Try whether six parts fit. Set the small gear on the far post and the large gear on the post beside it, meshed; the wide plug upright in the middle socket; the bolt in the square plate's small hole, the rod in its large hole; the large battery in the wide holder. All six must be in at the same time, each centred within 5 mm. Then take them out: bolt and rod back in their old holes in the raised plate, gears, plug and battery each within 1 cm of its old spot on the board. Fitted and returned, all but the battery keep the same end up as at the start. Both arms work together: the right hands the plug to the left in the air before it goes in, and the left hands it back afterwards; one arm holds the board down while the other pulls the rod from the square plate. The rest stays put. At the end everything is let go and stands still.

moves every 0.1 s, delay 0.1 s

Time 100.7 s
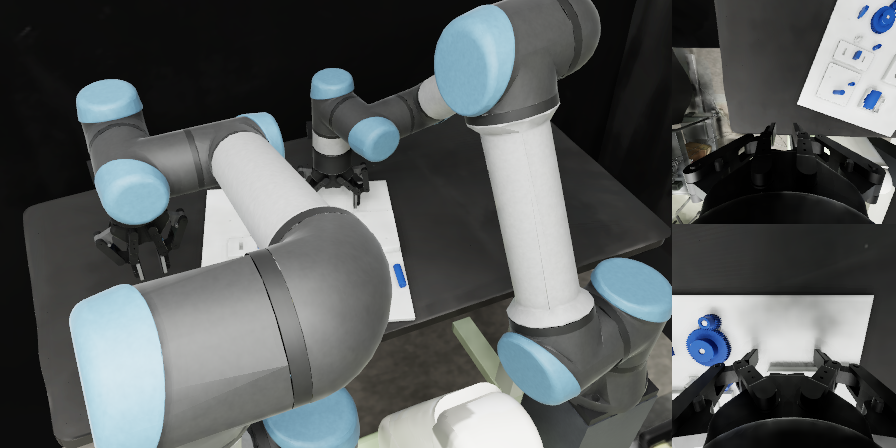C543 R498741520500600500600500508085 L429694434500600500592500540027

R501505499
R501506499
R500505499
R501505499
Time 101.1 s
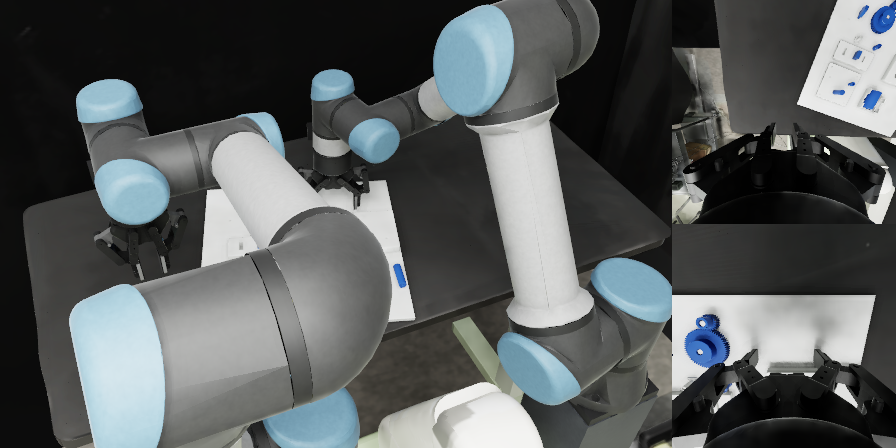C543 R498742520500600500600500508085 L429694434500600500592500540027

R501505499
R501505499
R500505499
R500504499
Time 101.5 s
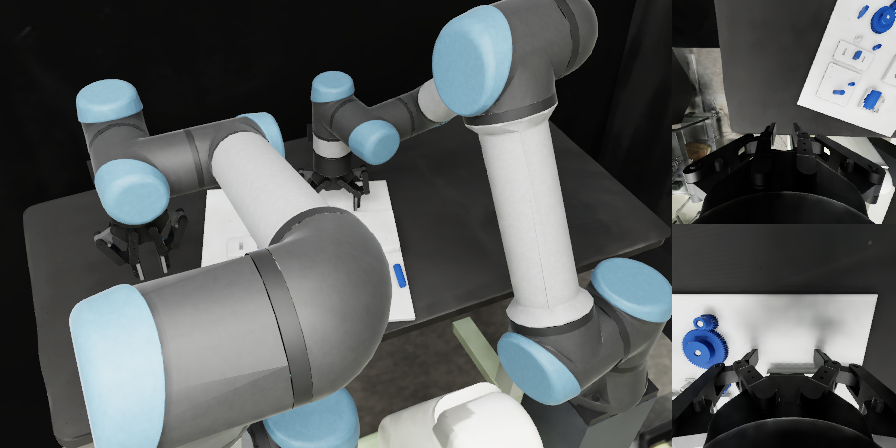C543 R498743520500600500600500508085 L429694434500600500592500540027

R501503499
R500502499
R500502499
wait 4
L505507509500502500500
L520525532500508500500
L542549558500515500500
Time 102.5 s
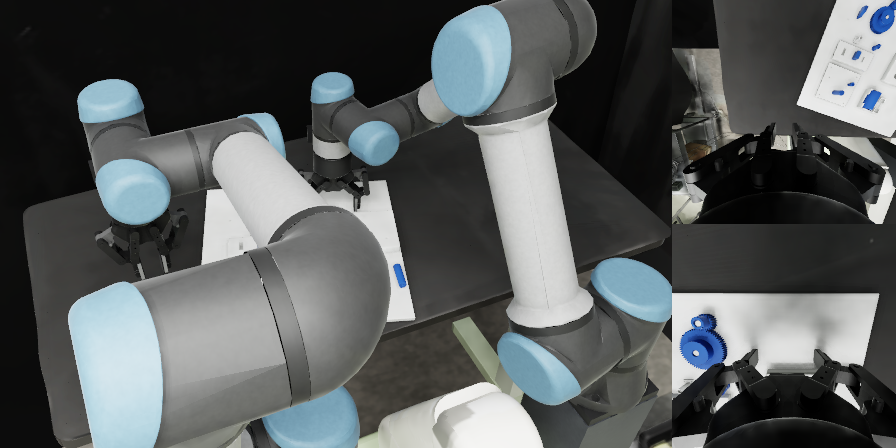C543 R498743519500600500600500508085 L430695436500600500592500539027

L564567571500520500500
L576572565500521500500
L574564547500519500500
L554545527500514500500
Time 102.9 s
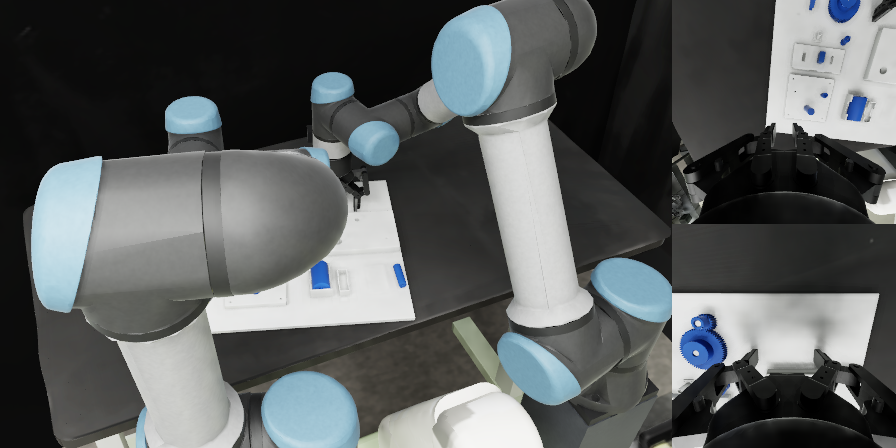C543 R498743519500600500600500508085 L453717458500600500599500516027

L526521510500507500500
L506506502
hold
hold
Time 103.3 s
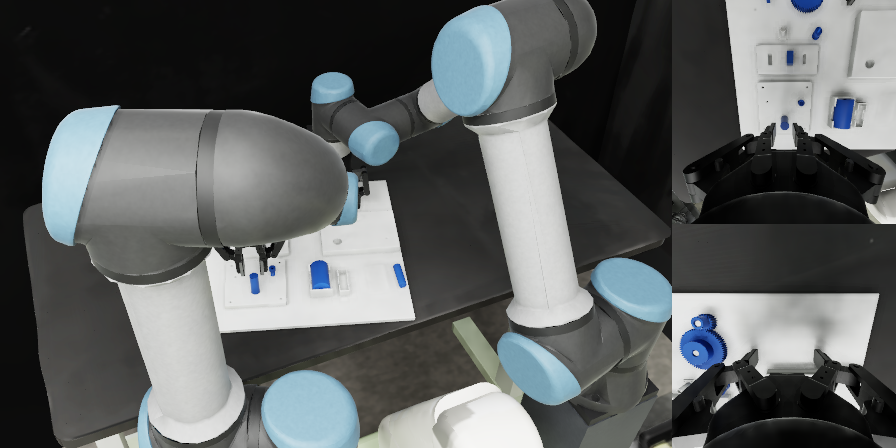C543 R498743519500600500600500508085 L462726463500600500600500507027

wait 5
L500503500
L500505500
L500506500
L501506500
L501505500
L500505500
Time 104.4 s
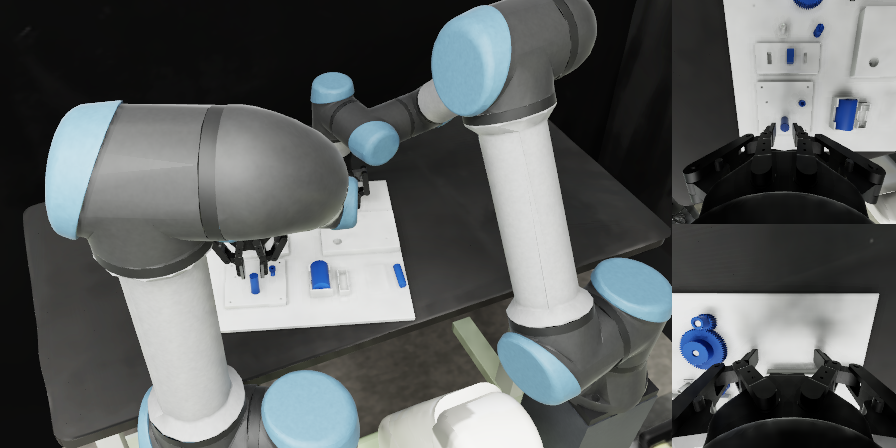C543 R498743519500600500600500508085 L462728463500600500600500507027

L500504500
L500504500
L501503500
L500503500
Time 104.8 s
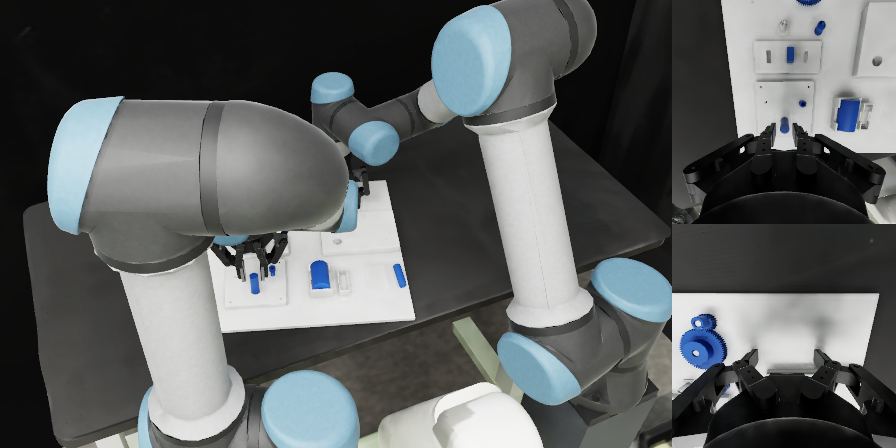C543 R498743519500600500600500508085 L462729463500600500600500507027

L500503500
L500503500
L501503500
L501503500
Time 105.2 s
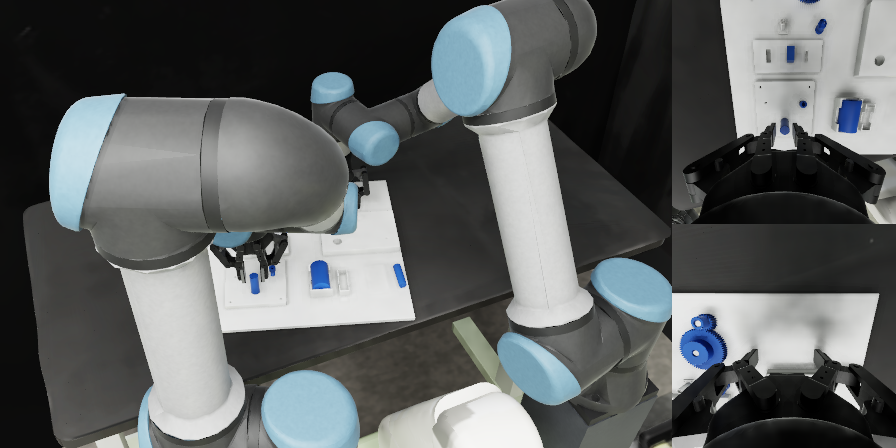C543 R498743519500600500600500508085 L462730463500600500600500507027

L501503500
L500503500
L500503500
L500503500
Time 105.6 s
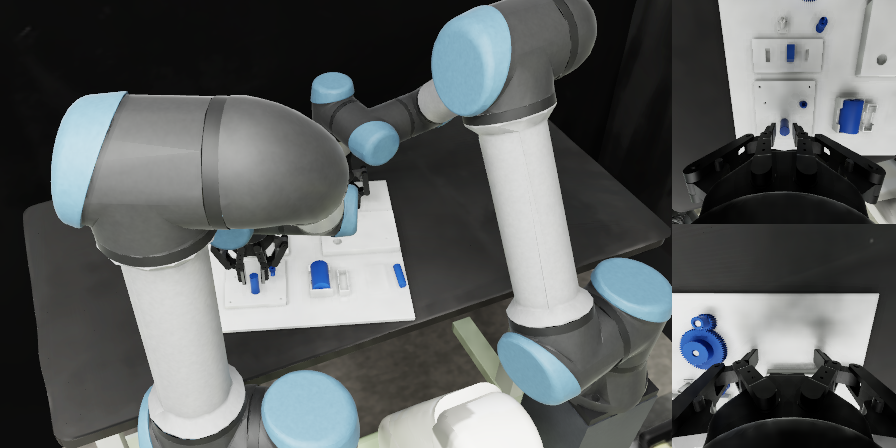C543 R498743519500600500600500508085 L462731463500600500600500507027

L501503500
L501502500
hold
hold
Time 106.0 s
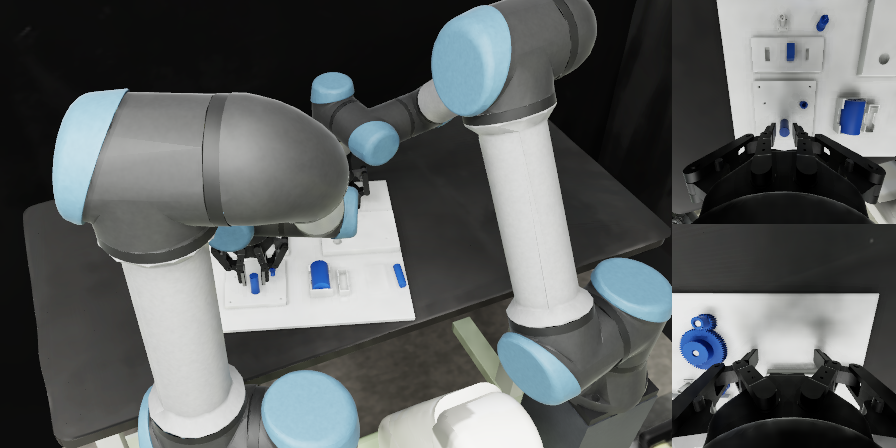C543 R498743519500600500600500508085 L463732463500600500600500507027

hold
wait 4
L500500500500499500473
L500500500500499500473
L500499500500500500473
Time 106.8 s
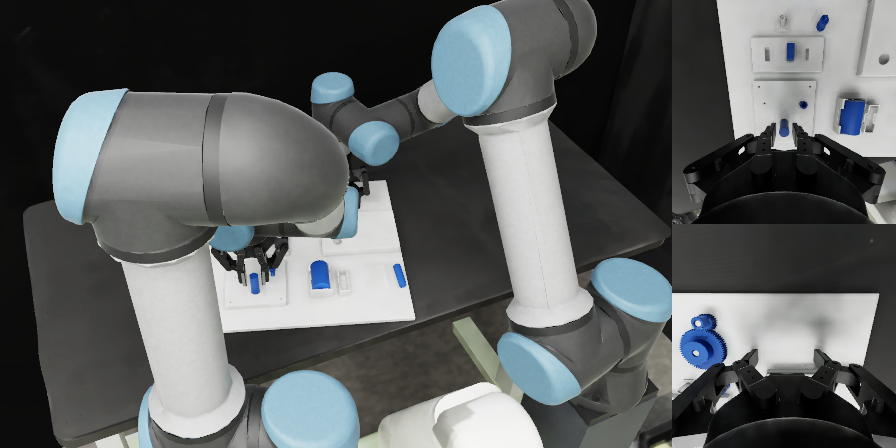C543 R498743519500600500600500508085 L463732463500600500600500508020

L499497500500500500486
L499494501500500500485
L499491501500500500485
L499487502
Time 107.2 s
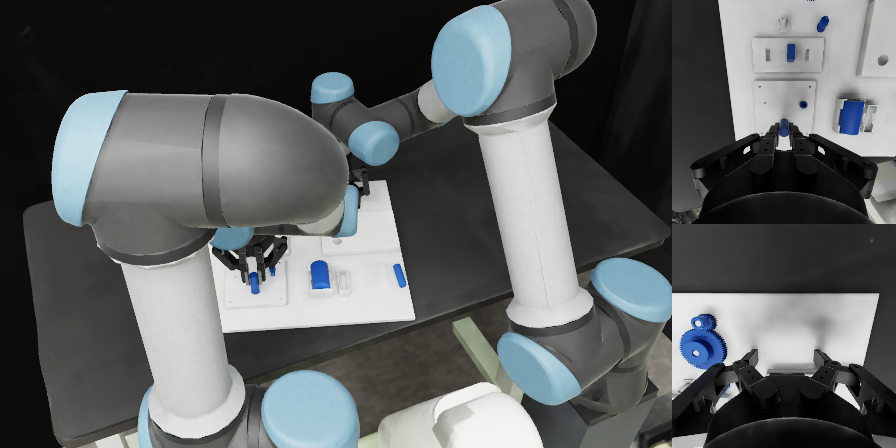C543 R498743519500600500600500508085 L463731463500600500600500508015

L499484502
L501480502
L502477500
L504472502
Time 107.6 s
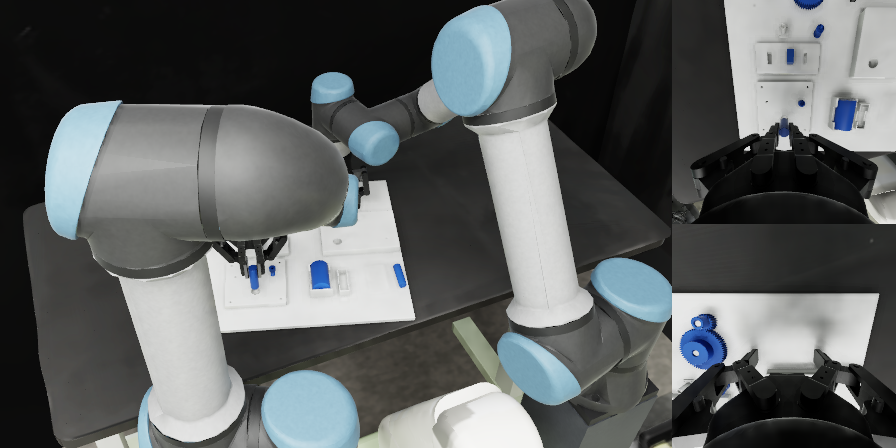C543 R498743519500600500600500508085 L463726463500600499600500508015

L504470504
L505472507
L505477506
L504486504
